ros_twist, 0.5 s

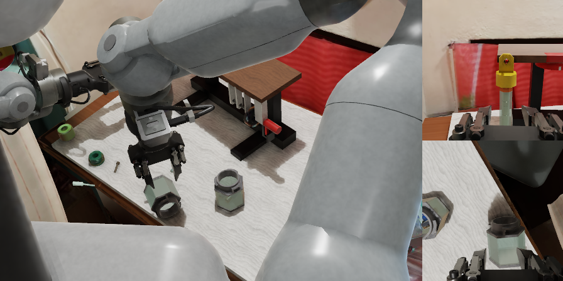R 396 24 108, 14 9 -99, -45 89 1, 43. L 689 135 155, 71 -66 -24, -68 -73 1, 44. Camera -123 -199 736, 69 16 -70, 12 -99 -12

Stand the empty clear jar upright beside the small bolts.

right_twist: {linear: {x: -0.001, y: 0.008, z: -0.004}, angular: {x: -0.02, y: -0.03, z: 0.09}}
right_gripper: {position: 0.044}
left_twist: {linear: {x: 0.000, y: 0.000, z: 0.000}, angular: {x: 0.00, y: 0.00, z: 0.00}}
left_gripper: {position: 0.044}
